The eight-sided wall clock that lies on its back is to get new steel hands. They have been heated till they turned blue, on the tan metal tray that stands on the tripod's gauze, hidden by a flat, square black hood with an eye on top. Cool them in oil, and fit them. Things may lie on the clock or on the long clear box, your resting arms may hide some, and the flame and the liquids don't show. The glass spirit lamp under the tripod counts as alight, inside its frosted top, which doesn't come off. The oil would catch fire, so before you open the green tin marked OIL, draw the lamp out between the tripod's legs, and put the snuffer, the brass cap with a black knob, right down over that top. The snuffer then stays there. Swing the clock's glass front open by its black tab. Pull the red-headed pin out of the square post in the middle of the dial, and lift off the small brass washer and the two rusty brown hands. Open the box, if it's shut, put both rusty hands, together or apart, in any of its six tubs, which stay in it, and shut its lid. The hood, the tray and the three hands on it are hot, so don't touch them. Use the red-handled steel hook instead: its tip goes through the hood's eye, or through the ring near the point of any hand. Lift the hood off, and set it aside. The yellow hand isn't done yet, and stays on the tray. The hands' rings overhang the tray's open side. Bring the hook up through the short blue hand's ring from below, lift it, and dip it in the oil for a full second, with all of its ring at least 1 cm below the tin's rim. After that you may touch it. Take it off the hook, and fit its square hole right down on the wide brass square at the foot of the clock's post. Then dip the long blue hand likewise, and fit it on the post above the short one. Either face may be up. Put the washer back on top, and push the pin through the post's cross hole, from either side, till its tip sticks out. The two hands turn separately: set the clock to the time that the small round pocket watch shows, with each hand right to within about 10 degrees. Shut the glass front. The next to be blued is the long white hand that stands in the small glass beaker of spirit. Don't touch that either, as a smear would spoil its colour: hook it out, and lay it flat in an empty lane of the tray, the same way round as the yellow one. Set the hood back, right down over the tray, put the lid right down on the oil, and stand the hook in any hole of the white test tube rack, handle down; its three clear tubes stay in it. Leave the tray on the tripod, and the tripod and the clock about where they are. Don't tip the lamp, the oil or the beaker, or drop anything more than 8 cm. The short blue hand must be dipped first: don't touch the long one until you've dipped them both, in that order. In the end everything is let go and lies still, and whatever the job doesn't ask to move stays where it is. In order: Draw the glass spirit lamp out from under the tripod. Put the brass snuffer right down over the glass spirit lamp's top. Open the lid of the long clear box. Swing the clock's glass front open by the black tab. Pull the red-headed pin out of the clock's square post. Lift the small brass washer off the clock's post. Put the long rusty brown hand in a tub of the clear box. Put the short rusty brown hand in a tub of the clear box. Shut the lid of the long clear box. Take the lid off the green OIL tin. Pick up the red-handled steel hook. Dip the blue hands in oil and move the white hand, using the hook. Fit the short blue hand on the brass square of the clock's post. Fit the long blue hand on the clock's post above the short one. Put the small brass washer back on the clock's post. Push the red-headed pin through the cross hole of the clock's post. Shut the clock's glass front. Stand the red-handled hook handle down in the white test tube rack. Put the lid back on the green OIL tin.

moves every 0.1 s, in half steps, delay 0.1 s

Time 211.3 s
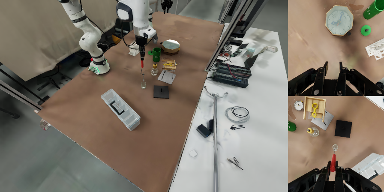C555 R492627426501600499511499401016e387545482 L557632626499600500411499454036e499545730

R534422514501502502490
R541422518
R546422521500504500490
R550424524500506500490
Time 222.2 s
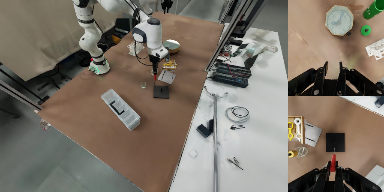C555 R517658413509600499495499400016e415552476 L557632626499600500411499454036e499545730

R512514501
R506500501
R498496501
R498498501
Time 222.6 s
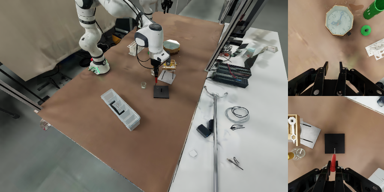C555 R519660412509600499496499400016e418553475 L557632626499600500411499454036e499545730

hold
hold
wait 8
R508514500
R518532500
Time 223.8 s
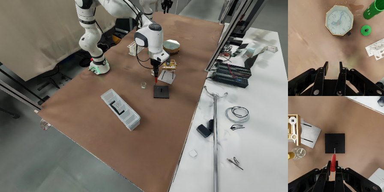C555 R519660413509600500496500400016e420554475 L557632626499600500411499454036e499545730

R527540498
R530534497
R530512497
R530500497
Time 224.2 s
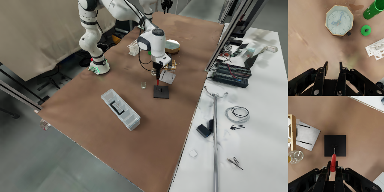C555 R524667412509600499496500400016e425557474 L557632626499600500411499454036e499545730

R530500497
R530502497
R517502498
R506502499
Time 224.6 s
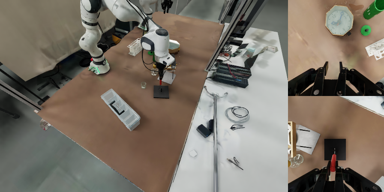C555 R529667412509600499496500400016e428559474 L557632626499600500411499454036e499545730

R498488500
R500476500
R500468500
R499472498
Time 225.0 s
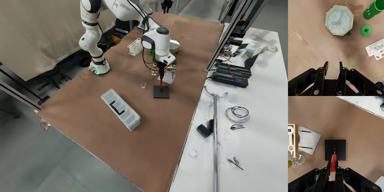C555 R529663412509600500496500400016e427558474 L557632626499600500411499454036e499545730

R499464498
R500450498
R500434502
R501434504
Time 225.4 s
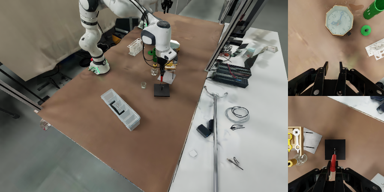C555 R529653412509600500496500400016e424556474 L557632626499600500411499454036e499545730

R505428514
R507420520
R508414525
R508414525
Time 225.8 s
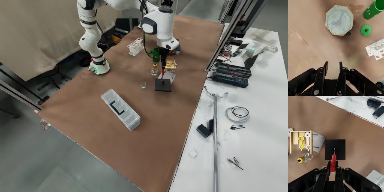C555 R531637417510600500496500400016e421554476 L557632626499600500411499454036e499545730

R510418525
R510420527
R511420530
R511422531
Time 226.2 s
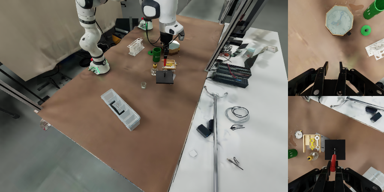C555 R533620423509600500497500400016e420553477 L557632626499600500411499454036e499545730

R515424539
R516426543
R519432548
R521438550
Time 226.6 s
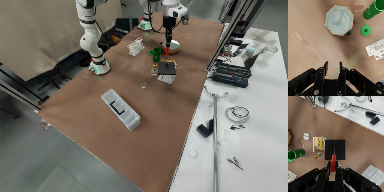C555 R536604433509600500497501400016e421554479 L557632626499600500411499454036e499545730

R523446557
R526452562
R527480568
R528504571
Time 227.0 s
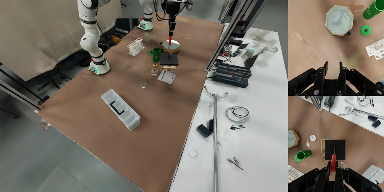C555 R541595447509600500497501400016e424555481 L557632626499600500411499454036e499545730

R526540562
R525556551
R515570532
R509568523
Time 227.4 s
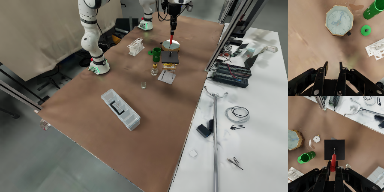C555 R546607459508600500497500400016e424555484 L557632626499600500411499454036e499545730

R504556509
R502546500
R501522496
R500504498
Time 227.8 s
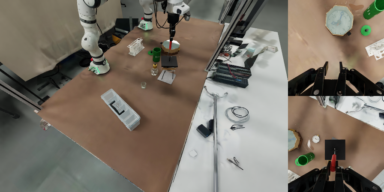C555 R546617460508600500496500400016e423554485 L557632626499600500411499454036e499545730

R500494498
R500496498
R500506498
R502514500
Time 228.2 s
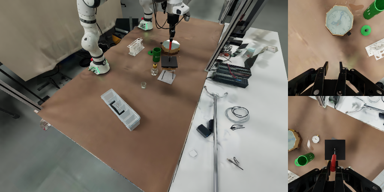C555 R546616460509600500496500400016e422554485 L557632626499600500411499454036e499545730

R502520499
R502518499
R502516499
R502516499
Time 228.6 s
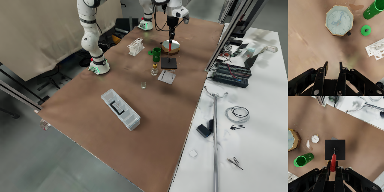C555 R546621460509600500496500400016e422554485 L557632626499600500411499454036e499545730

R502516500
R500518500
R500520500
R500524498
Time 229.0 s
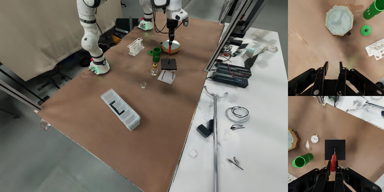C555 R546624460509600500496500400016e422554485 L557632626499600500411499454036e499545730

R502518499
R502506499
R485498501
R467500502
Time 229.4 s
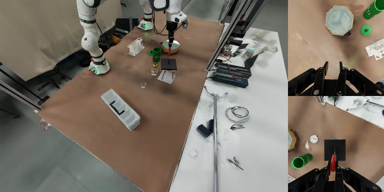C555 R545626460509600500496500400016e420553485 L557632626499600500411499454036e499545730

R456490502
R461482501
R471468501
R475464502
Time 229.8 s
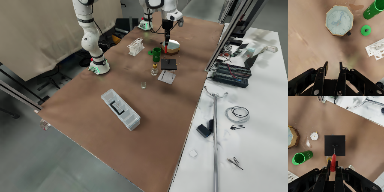C555 R537622460509600500496500400016e414550485 L557632626499600500411499454036e499545730

R487476501
R496494499
R504506499
R504504499
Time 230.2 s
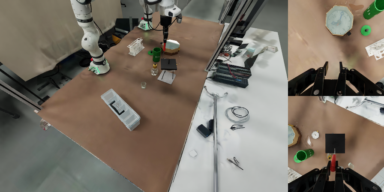C555 R535620460509600500496500400016e411549485 L557632626499600500411499454036e499545730

hold
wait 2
R499474506502500499490 L498496491491500504500
R497448512505500497490 L495492480483500510500
R490454551522498487490 L490486467468500521500
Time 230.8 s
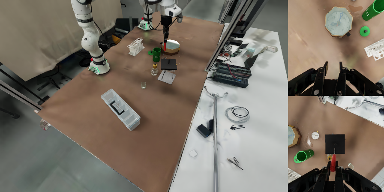C555 R536614461510599501496501400016e409549485 L556630624496600494412494453036e499546732

R486480583536496478490 L488482456461500526500
R483506603546494470490 L488478448452498529500
R484506607551494469490 L483478444449498531500
R485504614553494470490 L483478442447498532500
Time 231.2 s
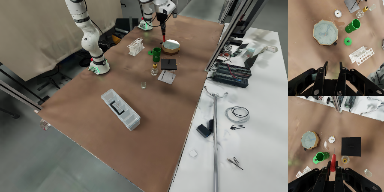C555 R533611482528591532503532405016e397546485 L554626614477590462417461460036e502546736

R485504612551494469490 L485478445449498531500
R485502614551496467490 L485474443449498531500
R483500611553496468490 L485472443448498529500
R483500611553496470490 L487474441448498529500
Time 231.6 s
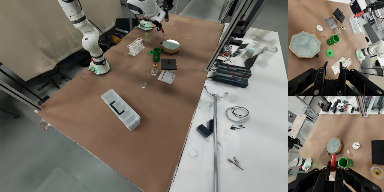C555 R529612506543564563517563424016e386545484 L551620603460562433430432479036e509547739

R486500610552496471490 L489476442447498530500
R488500608552496471490 L491476442448498529500
R487498606552496471490 L493474445448498527500
R489496590545496474490 L493478453457498523500
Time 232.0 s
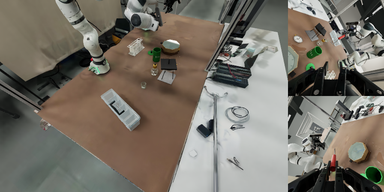C555 R525611530549526583534582454016e385545483 L548614591452524416447416507036e517546735

R492498576538498478490 L496482458464498520500
R496496552529498484490 L499484469474498514500
R497500536521500489490 L499490477481498510500
R501498513510500494490 L500494490491500504500
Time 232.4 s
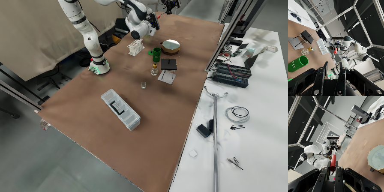C555 R524611542549502587544586473016e390545484 L547612585451501413456413523036e521545726

R501498502 L503496497
R503496497 L504498499
hold
hold
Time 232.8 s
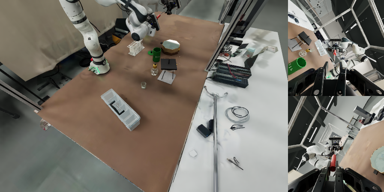C555 R524611543549500587545585474016e391545484 L547611585451500413457413525036e522545723

hold
L494498476500498498500
L485496451
L478498437
L477502443
L486500466
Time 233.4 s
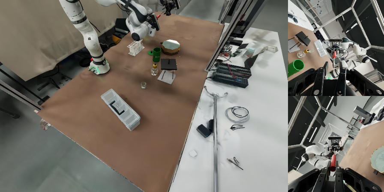C555 R524611543549500587545585474016e391545484 L543611575451500413456413524036e522544719

L491500477
L498500489
L501502494
hold
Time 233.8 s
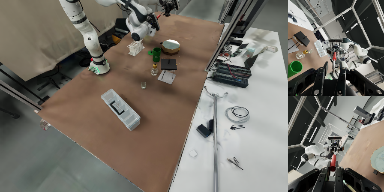C555 R524611543549500587545585474016e391545484 L541611572451500413456414524036e521544716

hold
L502500499500498498464
L502500499500498498464
L500498500500500500466
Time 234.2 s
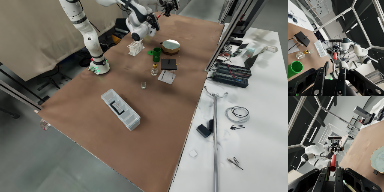C555 R524611543549500587545585474016e391545484 L542611572452501412455414524023e521544716

L498498500500500500477
L500498500500500500487
L500500500500500500495
L500500500500500500495
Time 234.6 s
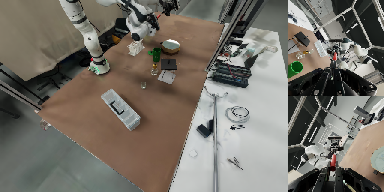C555 R524611543549500587545585474016e391545484 L542611572452501412455414524005e521544716

R500500500500500500520 L500500500500500500495
R500500500500500500520
R500500500500500500520
R500500500500500500511
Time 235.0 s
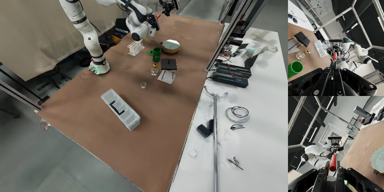C555 R524611543549500587545585474034e391545484 L542611572452501412455414524005e521544716

hold
hold
hold
R485500476
R472500454
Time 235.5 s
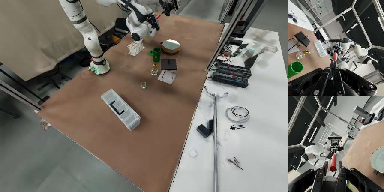C555 R523611542549501587545585474036e389545483 L542611572452501412455414524005e521544716

R460500429497500503500 L487492501509508504495
R457502424493500504500 L475484500517516506495
R466510426476502513508 L461468501529528509495
R476520430464506522508 L450464504538536513495
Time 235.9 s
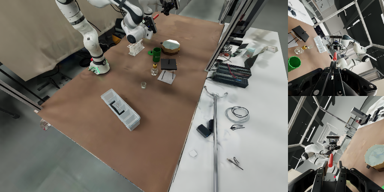C555 R516613525550509586541585467039e380545481 L536608572442508419462409518005e521544715

R482522430452508529505 L439468504549538510495
R479526425449506533500 L440478502554536507495
R479530419448506535500 L436486499558532500495
R479530419448506535500 L436492501559530496495
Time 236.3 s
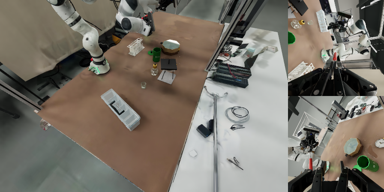C555 R512618509548550572520574436044e370546482 L522603573422531445469405491005e520544711

R479530419448508537500 L436500501559522487495
R479528419450508537500 L434504500560518484495
R477528418452508538500 L436512501558510475495
R477530416451508540500 L436514501557508470495
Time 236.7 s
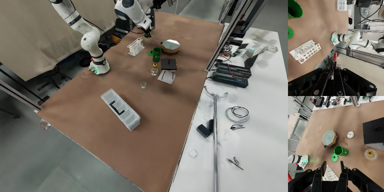C555 R507624492534583544499548412044e370546487 L508605574422558476456422456005e518545701

R479528419451508540500 L434520500553500461495
R480526421454508538500 L434524500550496456495
R482522430463506534500 L431530498539488450495
R486520441468506529500 L433538498533482448495
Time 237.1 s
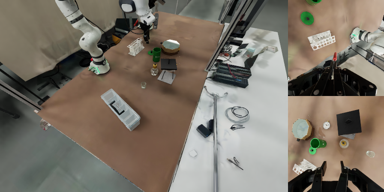C555 R503629475511599513486514402044e378545490 L493611575444583500439459432005e513547694

R490512458476504521500 L433550498522476444495
R492508473484502517500 L433558496514474444495
R493504488494502509500 L433570496503472445495
R498502493 L439580498496470448495
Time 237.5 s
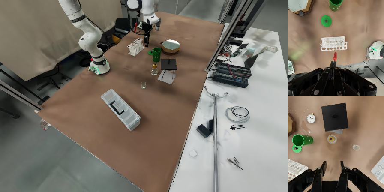C555 R502631469500600500482500402044e384545490 L478623575482598505444494417005e507547691

L462590497492480463495
R498504501 L478592497493488480495
R498504501 L501574494496494493495
R498504501 L501554496
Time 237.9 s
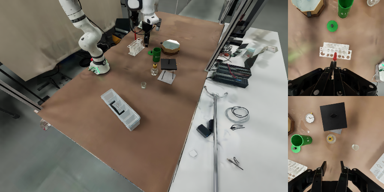C555 R502631469500600500482500402044e385545490 L473642575500600501453501412005e502548689

L497518497
L501504496
L500494498
L498496500
